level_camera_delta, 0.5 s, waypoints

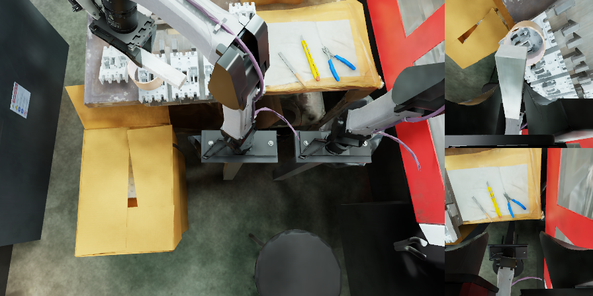R 402 488 462, 0 89 46, 100 0 1, 87. L -167 558 333, -21 98 -1, 47 11 88, 34. Camera 795, 3 98 22, 100 -3 0

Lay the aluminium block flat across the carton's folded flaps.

R500500500500500500500 L412556377496462494466
